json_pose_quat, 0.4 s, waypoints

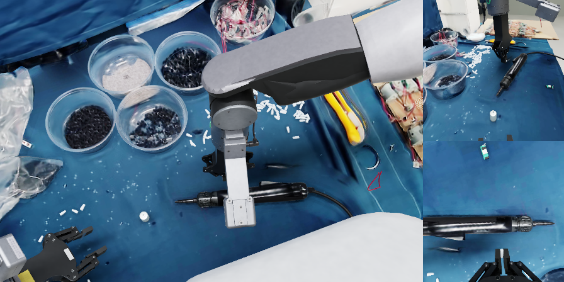R 301 -64 76, -12 4 -99, 33 95 0, 3. L 276 200 93, 22 -84 -50, -97 -25 0, 35. Camera 109 47 850, 32 -13 -94, -38 -92 0
{"right": {"position": [0.301, -0.064, 0.076], "rotation": [0.061, -0.165, -0.984, -0.009], "gripper": 0.003}, "left": {"position": [0.276, 0.200, 0.093], "rotation": [0.304, 0.685, -0.530, 0.396], "gripper": 0.035}}

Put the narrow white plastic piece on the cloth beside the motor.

{"right": {"position": [0.252, 0.087, 0.056], "rotation": [0.068, -0.299, -0.952, -0.019], "gripper": 0.000}, "left": {"rotation": [0.303, 0.685, -0.530, 0.397], "gripper": 0.036}}
